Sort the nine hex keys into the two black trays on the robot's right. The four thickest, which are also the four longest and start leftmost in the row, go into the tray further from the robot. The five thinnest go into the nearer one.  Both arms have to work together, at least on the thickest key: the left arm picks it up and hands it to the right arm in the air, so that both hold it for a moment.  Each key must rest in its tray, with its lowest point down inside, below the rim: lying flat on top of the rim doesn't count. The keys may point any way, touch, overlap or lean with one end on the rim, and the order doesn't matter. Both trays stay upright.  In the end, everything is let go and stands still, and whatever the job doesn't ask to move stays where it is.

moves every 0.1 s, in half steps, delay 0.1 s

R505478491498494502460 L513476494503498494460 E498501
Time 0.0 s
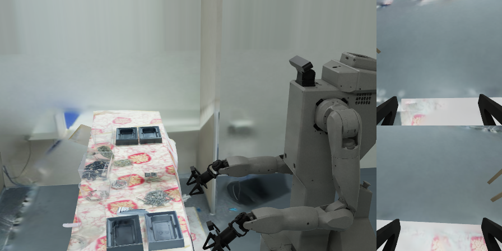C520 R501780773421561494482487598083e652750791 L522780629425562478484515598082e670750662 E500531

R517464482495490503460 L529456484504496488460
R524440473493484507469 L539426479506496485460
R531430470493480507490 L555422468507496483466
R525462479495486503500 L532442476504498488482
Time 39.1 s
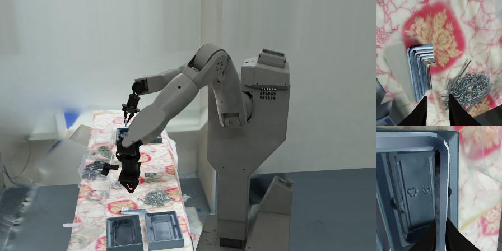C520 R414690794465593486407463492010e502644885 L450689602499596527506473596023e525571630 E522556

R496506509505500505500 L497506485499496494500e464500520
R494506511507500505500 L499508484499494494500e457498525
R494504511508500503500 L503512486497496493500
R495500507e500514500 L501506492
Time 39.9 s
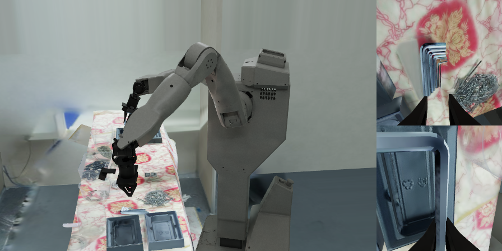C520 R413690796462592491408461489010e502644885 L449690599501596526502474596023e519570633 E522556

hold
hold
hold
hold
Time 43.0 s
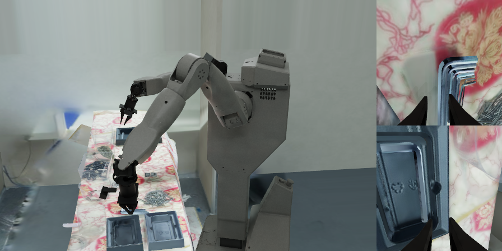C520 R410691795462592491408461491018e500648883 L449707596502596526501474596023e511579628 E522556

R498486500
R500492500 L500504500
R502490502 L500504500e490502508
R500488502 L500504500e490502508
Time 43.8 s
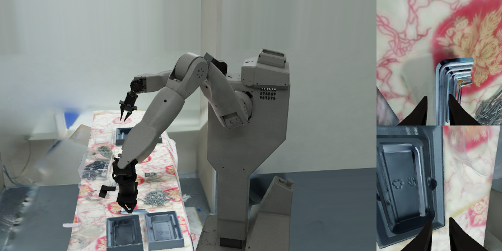C520 R409686795461592491409461491018e500647883 L449707597501596526502474596023e510579630 E522556

L500504500
L500504500
L500504500
L500504500
L500504500
L500504500
R500504500
R500504500
hold
R500504500 L504504499
L510506500500502500500
R500504500 L508512499
R500504500 L502516500
L500516500
R500504500 L500516498
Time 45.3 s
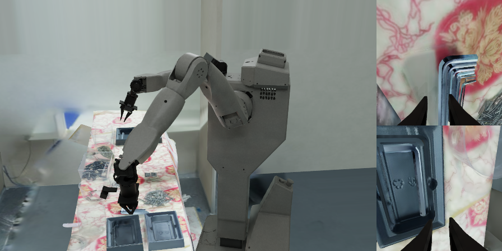C520 R409686795461592491409461491018e500647883 L450708596501596526502474596023e510579629 E522556

L502516498
L500518500
R500504500 L500520502
L500516502
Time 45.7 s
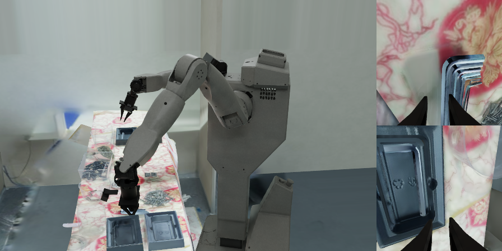C520 R409686795461592491409461491018e500647883 L450710596502596526502474596023e510580629 E522556

R500504500 L500512500
L498510500
R500504500 L498510500
L500510500
L500510500
L498510500
R500504500 L498510500
L500510500
L500510500
R500504500 L498510500
L498510500
L498510500
L500510500
L499510496500500502495
L499508494500500502495
L499508492500502502492
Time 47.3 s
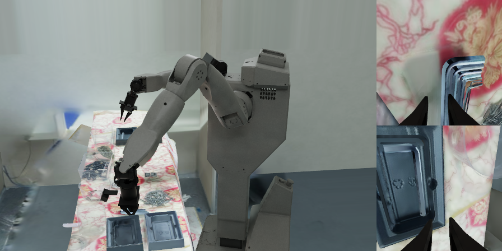C520 R409686795461592491409461491018e500647883 L450710596501596526502474596018e509580628 E522556

L501508492500502500495
L501508494500500500493
L503508496500500498494
L502508498498500498495
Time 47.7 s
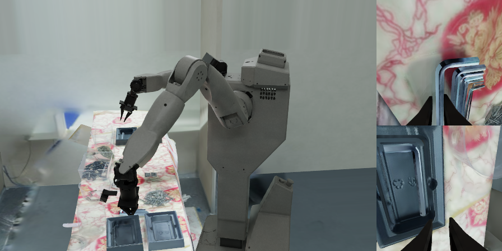C520 R409686795461592491409461491018e500647883 L449710595501596527503473596008e509581628 E522556

L505506497498500498495
L503506496498500500495
L503506496498500500495
L500504498498500500506
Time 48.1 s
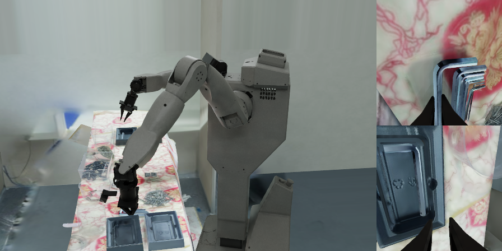C520 R409686795461592491409461491018e500647883 L449710595501596527503473596007e509581628 E522556

L500504498
L498500498
L494498497
R500504500 L494484499
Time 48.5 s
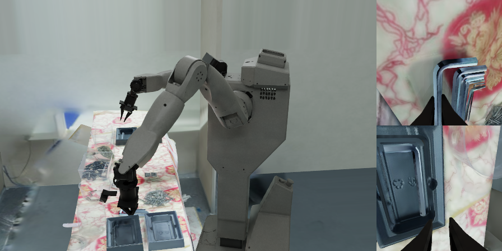C520 R409686795461592491409461491018e500647883 L449710595501596527503473596007e509581628 E522556

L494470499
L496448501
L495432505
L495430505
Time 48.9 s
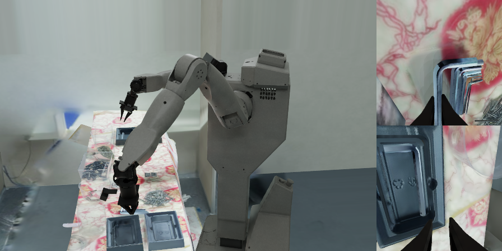C520 R409686795461592491409461491018e500647883 L450703594503597526503474597007e511577630 E522556

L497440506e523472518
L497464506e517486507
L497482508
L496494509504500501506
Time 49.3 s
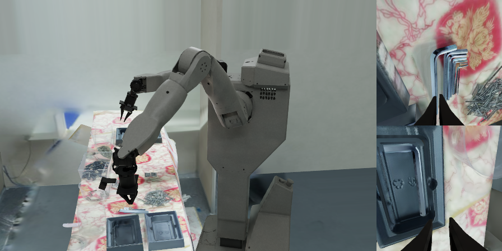C520 R409686795461592491409461491018e500647883 L449696594501597524503476597002e513574632 E522556

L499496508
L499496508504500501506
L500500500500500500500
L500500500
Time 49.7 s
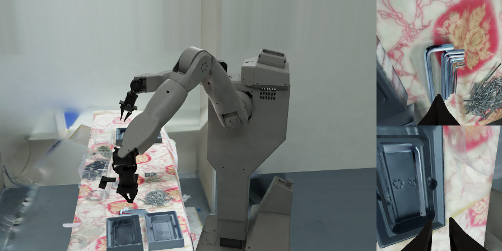C520 R409686795461592491409461491018e500647883 L449696594501597525504475597000e513574632 E522556

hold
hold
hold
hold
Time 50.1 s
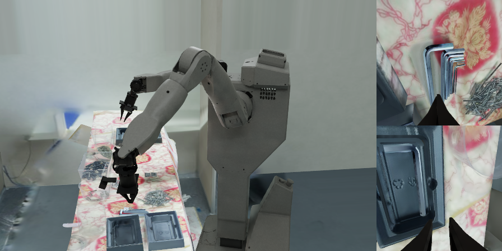C520 R409686795461592491409461491018e500647883 L450696594501597525504475597000e513573633 E522556

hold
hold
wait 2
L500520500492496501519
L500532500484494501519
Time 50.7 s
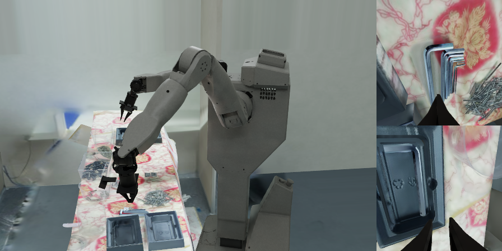C520 R409686795461592491409461491018e500647883 L449697594501597522503478597005e513573633 E522556

L501536504484494501513
L501526504490498500500
L497520504492498501500
L500520502490498500500
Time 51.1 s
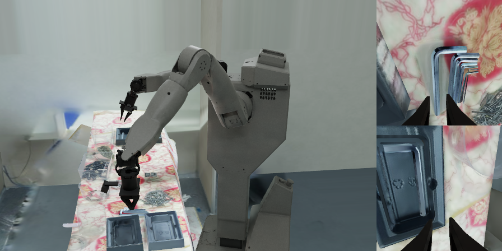C520 R409686795461592491409461491018e500647883 L450702593500599513499487599018e512573634 E522556

L500520502490498500500
R500504500 L499520506492498501500
L497518504492498501500
L500518502492498501500
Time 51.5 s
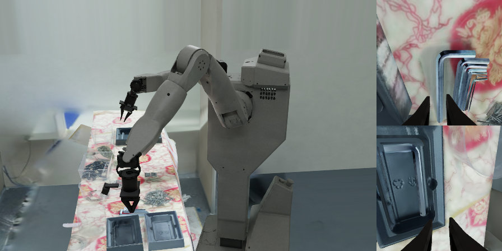C520 R409686795461592491409461491018e500647883 L450706593500600505496495600018e511573635 E522556

L498512502e508508489
L499508504e510508488
L497504504
L498506502
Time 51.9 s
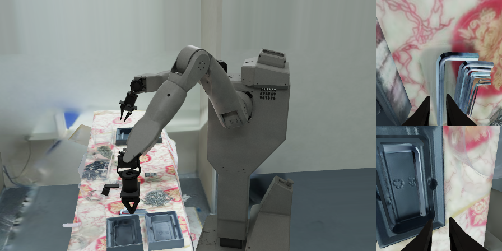C520 R409686795461592491409461491018e500647883 L450706593500600503497497600018e511573635 E522556

L498506500
L500506500
L500506502
L498504502
hold
hold
L502504500
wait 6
L496508501
L493514503
L495520503
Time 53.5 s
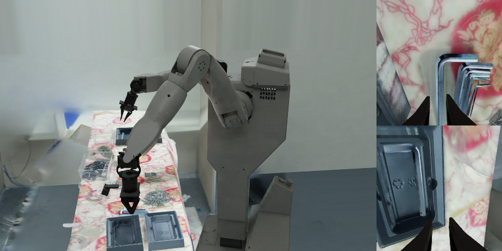C520 R409686795461592491409461491018e500647883 L449707594499600504497496600018e511574634 E522556

L500524502
L502524498e508520479
L502520500e510520477
L502518502
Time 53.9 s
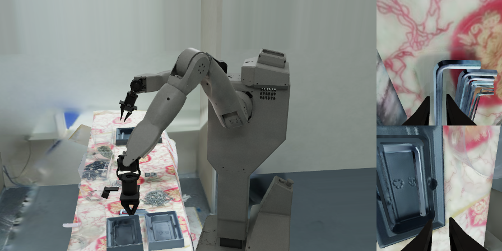C520 R409686795461592491409461491018e500647883 L450711594500600504496496600018e512575632 E522556

L500514502
R500504498 L500512500500502500495
L498510500500502500495
L498510502500500500493
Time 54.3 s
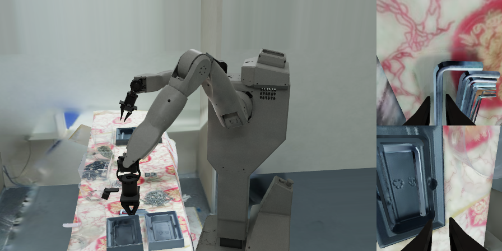C520 R409686795461592491409461491018e500647883 L450711594500600503497497600013e512576630 E522556

L497508504
L497508504
L497508504
L497508504
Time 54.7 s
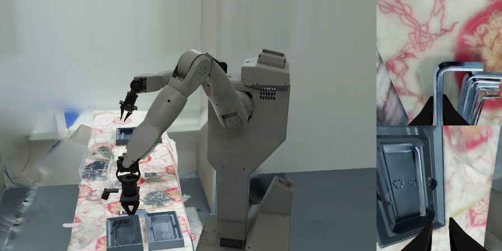C520 R409686795461592491409461491018e500647883 L450711593501600502497498600009e512576630 E522556

L497508504
L497508504502500500495
L497508504502500500495
L499508504502500500495
L500506502502500500495
L500506502502500500495
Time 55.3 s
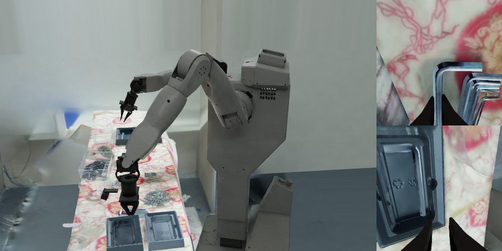C520 R409686795461592491409461491018e500647883 L449711593500600502497498600008e512576630 E522556

L500502502502500500506
L498498502
L496484501
L494472501e515490505
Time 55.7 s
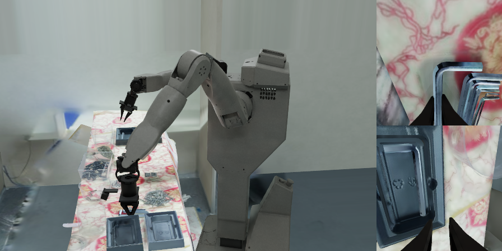C520 R409686795461592491409461491018e500647883 L449711594500600504497496600008e513576630 E522556

L497448495e524476515
L501432494
L501430494
L502436488494500501500
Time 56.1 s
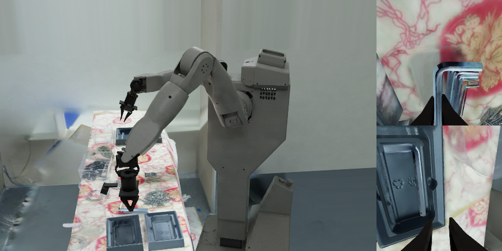C520 R409686795461592491409461491018e500647883 L449702596500600506497494600008e515573632 E522556

L504464491
R500504502 L503482492
L505494495
L505494493
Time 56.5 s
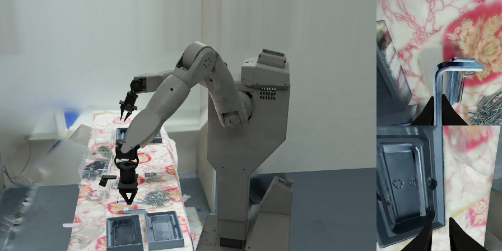C520 R409686795461592491409461491018e500647883 L448698595499600505497495600008e517570634 E522556

L503494492
L503494492
L503496494
hold
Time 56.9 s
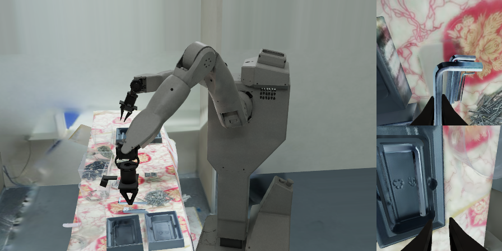C520 R409686795461592491409461491018e500647883 L449698595500600504497496600008e517570635 E522556

hold
hold
hold
hold
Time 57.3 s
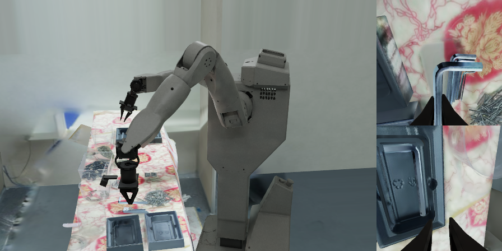C520 R409686795461592491409461491018e500646883 L449697594500600504497496600008e518569635 E522556

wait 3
L500504500
L500504500
R496486509498502498500 L500490522500506500500
R494466519 L500476543500512502500
R486470542497508495500 L497466560501514504500
R479480559495512493500 L494464566501516504500
R477498571494514491500 L493472572501518504500e510468543
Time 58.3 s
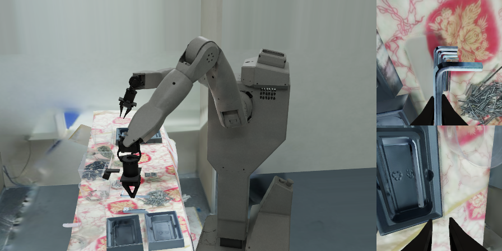C520 R407680803464593490407464497018e501644885 L450691605499600504507496600008e520563641 E522556

R479504571494514491500 L497480573499516504500e509470540
R481506570494514491500 L497488573499516504500
R481506568494514491500 L496494575501516504500
R481506568494514491500 L497498573502516502500
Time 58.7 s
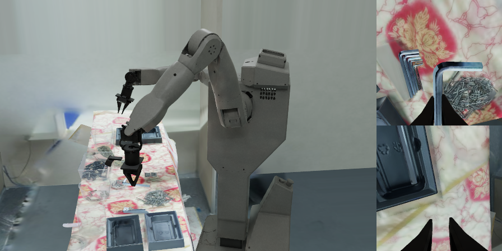C520 R403681816470595490405470507018e504644887 L450688620498600506517495598008e522558646 E522556

R479504567494512491500 L497500573500516502500
R479504567494512491500 L494500574499516504500
R480504565494514491500 L497500573499514504500
R482504566494514491500 L497500573499514504500
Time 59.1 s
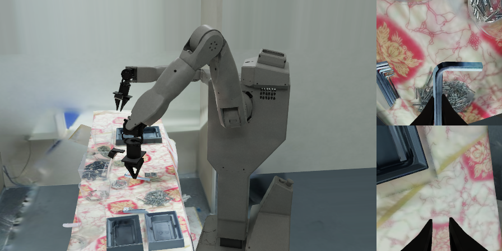C520 R399681828474596488404476516018e505644888 L449688632497600506527495596008e524556649 E522556

R480504565494512491500 L497502573501516504500e512498502
R480504565494512491500 L496502575502516502500e513502496
R480504565494514491500 L495502572502514502500
R480504563494514491500 L497504573502514502500
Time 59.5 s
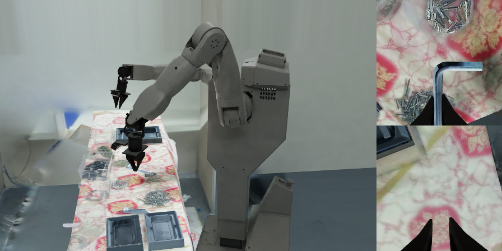C520 R395681842480597486405484527018e505644888 L448687649495600506538496592008e525554652 E522556

R480502563494512491500 L499504573502516502500
R482504556496510491500 L498504575499516504500
R483504546495510493500 L497502573499516504500e500504498
R490502523499506496500 L497502573500514502500e499508494
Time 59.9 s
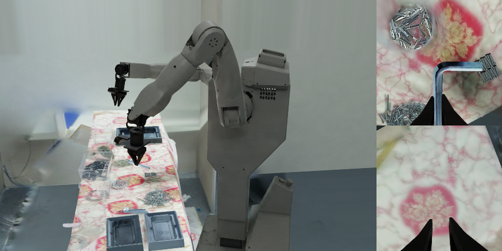C520 R392682853484597484407491535018e505644888 L447687663494600507549497587008e525554653 E522556

R497502506 L497502573502514502500
R501502496e500486500 L497506573502514502500
R499502494e502486500 L497508573502516502500
R498496498 L495506572502516502500e482510501
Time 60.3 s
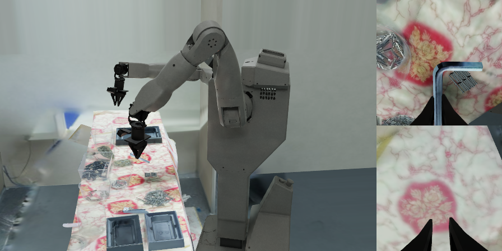C520 R392683853486598484407492535018e504643887 L446686678493599508558498582008e523554654 E522556

R496492497 L493508570502514502500e478512500
L493508572502514502500
R500508500 L493510572502514502500
R502508500 L493510572500514502500
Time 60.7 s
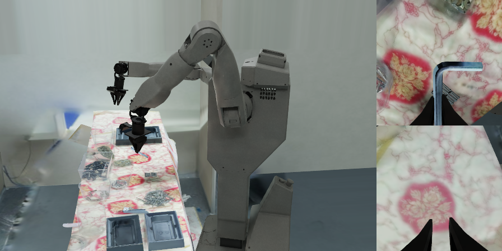C520 R392681853485598484407491535018e504642887 L445686690492599510565498576008e519554656 E522556

R500506500 L489508571500516502500e466514508
L489508571500516502500e464516506
L489510569502514500500
L488512567500514500500
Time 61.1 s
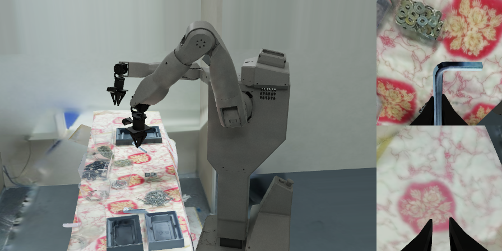C520 R392681853485598484407491534018e504642887 L443686705491599511573499568008e513555660 E522556

L485510568500514500500
L483508570498514500500
L483508568498512500500
L481510568496512499500e453516532
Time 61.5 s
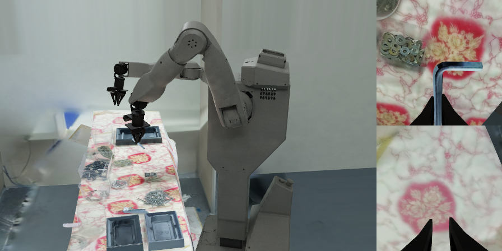C520 R392681853485598484407491534018e504642887 L439686720492599511580500560008e505556667 E522556

L481510570496512499500e453518532
L479512569498512500500
L478512565498512498500
L477512567498514498500
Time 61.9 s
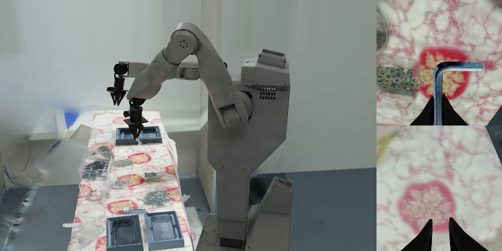C520 R392681853485598484407491534018e504642887 L435687734494599510585500553008e497558675 E522556

L479510571498514498500
L477512569498512500500
L477512569498512500500
L475512569498514500500
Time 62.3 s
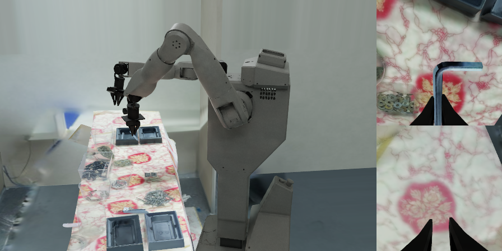C520 R392681853485598484407491534018e504642887 L431687746495599510589500546008e491560683 E522556

L473512568496514499500
L473512568496512499500
L473512570498512498500
L473512570498514498500e477518571
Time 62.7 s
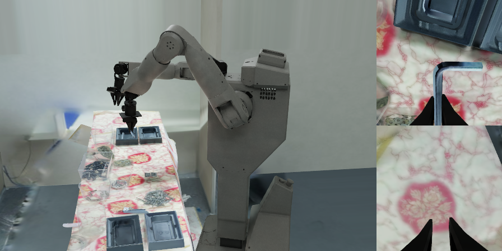C520 R392681853485598484407491534018e504642887 L426687759496600508593500537008e485563695 E522556

L471512568498514500500e480518574
L472510572498514502500
L472510572498512500500
L474512573498512498500
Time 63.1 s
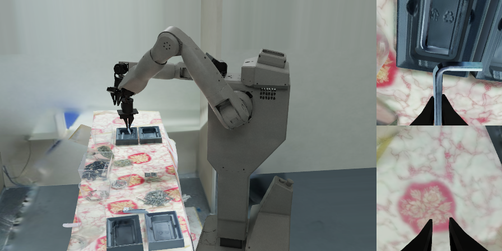C520 R392681853485598484407491534018e504642887 L420688775498600507596500528008e481567709 E522556

L472512564498512500500e482528564
L484512542498508500500e493518550
L488510541498508500500
L486506540500508500500
